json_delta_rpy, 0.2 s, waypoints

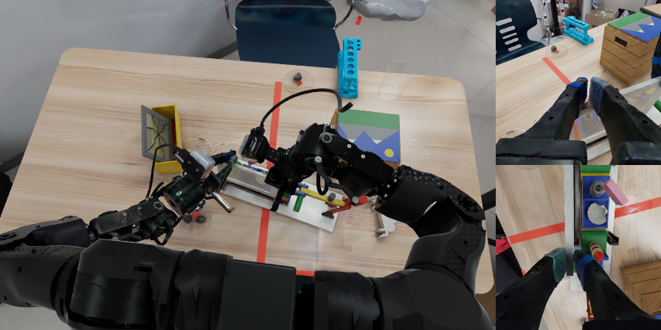R 249 5 188, 6 30 -95, 97 -24 -1, 6. L 278 91 208, 78 -60 -20, -61 -79 -2, 3. Camera -6 22 863, 38 5 -92, 13 -99 0

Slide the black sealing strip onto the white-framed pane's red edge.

{"right": {"position": {"x": 1.7, "y": -3.3, "z": 2.6}, "rotation": {"roll": -0.5, "pitch": -0.7, "yaw": 0.3}, "grip": 0.00}, "left": {"position": {"x": -0.5, "y": 0.8, "z": -1.9}, "rotation": {"roll": 0.1, "pitch": 1.1, "yaw": 0.1}}}
